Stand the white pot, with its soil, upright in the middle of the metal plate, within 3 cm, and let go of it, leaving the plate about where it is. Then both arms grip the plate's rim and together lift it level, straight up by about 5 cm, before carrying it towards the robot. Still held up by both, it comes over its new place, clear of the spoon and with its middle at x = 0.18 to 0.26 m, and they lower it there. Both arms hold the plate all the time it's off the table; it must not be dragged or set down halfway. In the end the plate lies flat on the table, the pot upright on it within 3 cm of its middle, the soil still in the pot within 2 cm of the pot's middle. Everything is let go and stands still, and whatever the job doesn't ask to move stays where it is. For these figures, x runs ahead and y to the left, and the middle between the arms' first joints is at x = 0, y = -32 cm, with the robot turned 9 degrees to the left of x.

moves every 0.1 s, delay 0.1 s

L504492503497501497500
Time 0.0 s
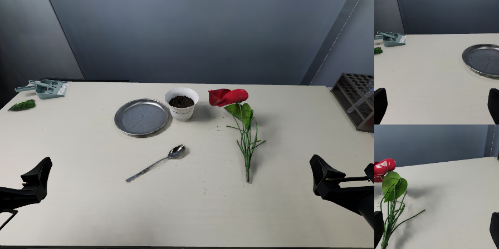C546 R575574294512531594599505486100 L421577295485525596598512512100

L507484506494502493500
L518473517487505485486
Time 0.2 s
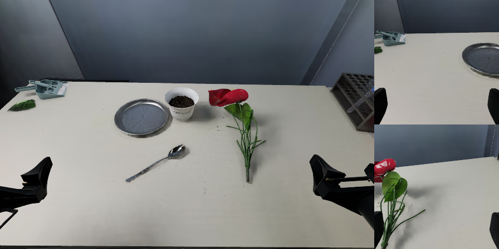C546 R575574294512531594599505486100 L421577295485527595599512512100

L527466527481507479486
L537471539476507474482
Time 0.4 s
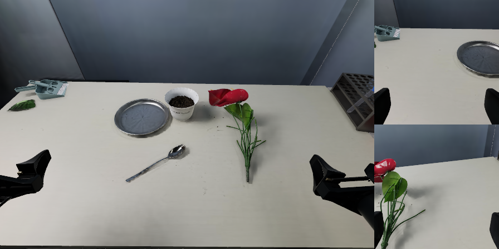C546 R575574294512531594599505486100 L423572298490536593599506508090

L542479546474507472488
L549490554472506473483
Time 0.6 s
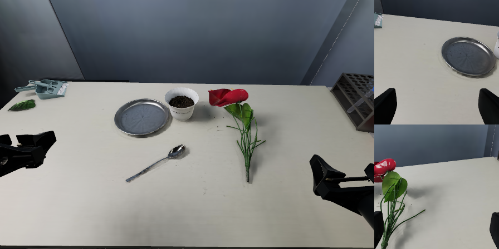C546 R575574294512531594599505486100 L429566304499549587600493504078

L553495560471506474489
L556501566473505477486
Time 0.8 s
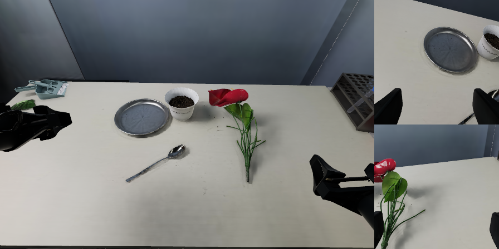C546 R575574294512531594599505486100 L436564314510562578598480503067

L556506569475504478491
L555513570478503481489
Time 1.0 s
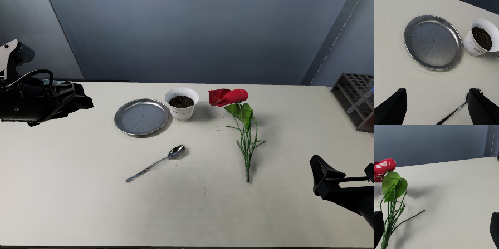C546 R575574294512531594599505486100 L446565329523574564594467505056

L553519570480502483493
L551525569482501486491
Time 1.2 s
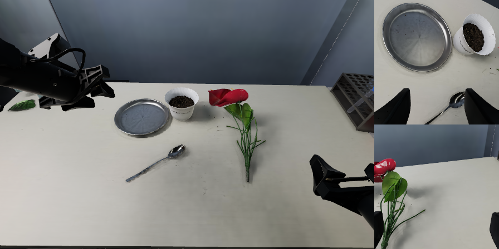C546 R575574294512531594599505486100 L452567338528578556592461507052

L550531567483501487494
L547538561485501489493
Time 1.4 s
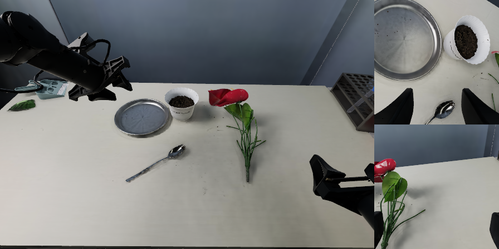C546 R575574294512531594599505486100 L459572350534581548589456511046

L545541555487501490500
L536535541490501492500
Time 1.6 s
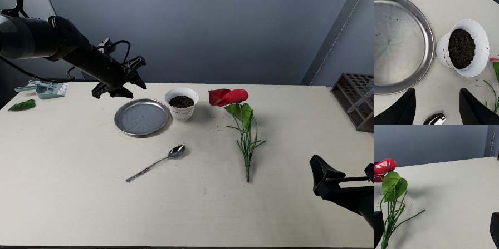C546 R575574294512531594599505486100 L466579361539582541587452515042

L528528529492501494500
L519516516495500496500
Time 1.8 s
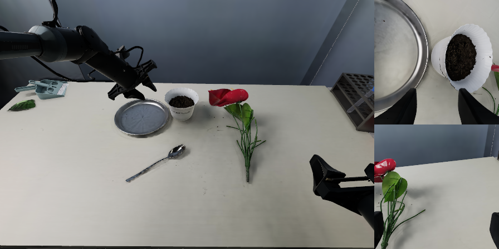C546 R575574294512531594599505486100 L471586368541583537585450517041

L513507509497500497500
L511503505498500497500
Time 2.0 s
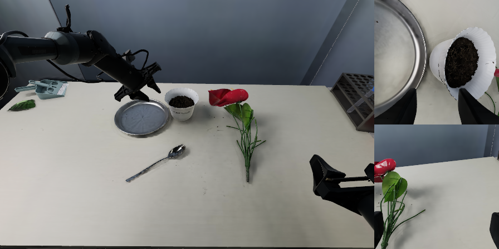C546 R575574294512531594599505486100 L473589371542584534584450519041

L509502504498500497500
L508502502
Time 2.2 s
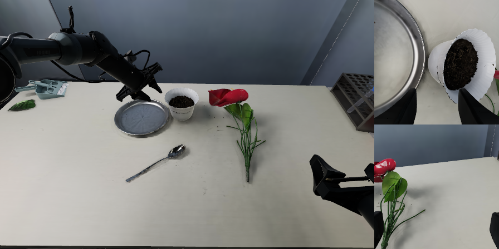C546 R575574294512531594599505486100 L473589372543584534584449519041

L507501501
L506499500
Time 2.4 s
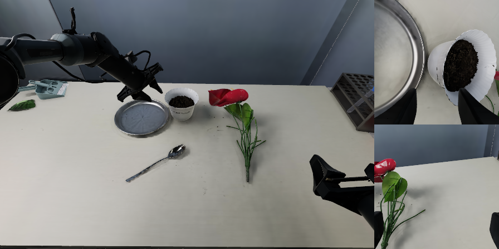C546 R575574294512531594599505486100 L474590372543584534584449519041

L506498500
L506498499
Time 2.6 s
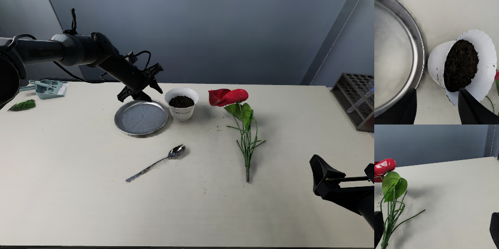C546 R575574294512531594599505486100 L474590372543584533584449519041

L506498500
L505499499
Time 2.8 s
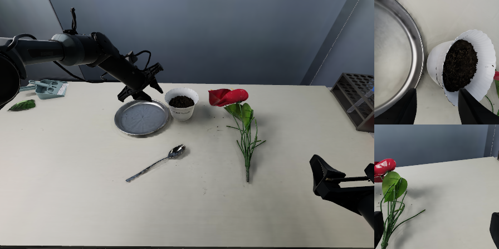C546 R575574294512531594599505486100 L475590372544583533584448519041

L503499500
hold
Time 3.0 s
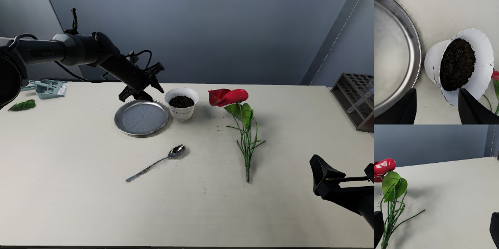C546 R575574294512531594599505486100 L475590372544583533583448519041

hold
hold
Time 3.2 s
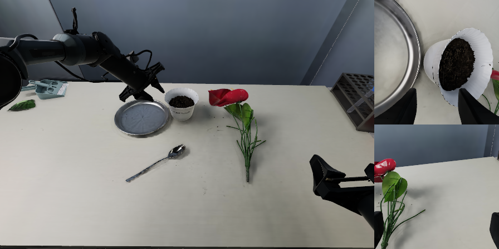C546 R575574294512531594599505486100 L475590372545583533583448520041

hold
R497493502499499501500 L506508504
R494487503497498503500 L512516508
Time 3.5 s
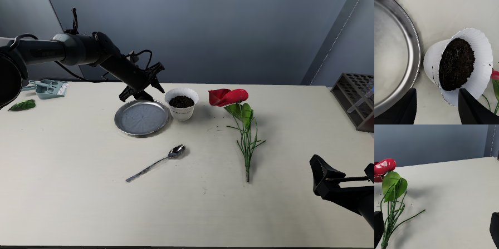C546 R575574294511531594599505486100 L476590372545583533583448520041

R485472511494494507491 L518525512500500500490
R478461518490490511491 L520529515501500500490
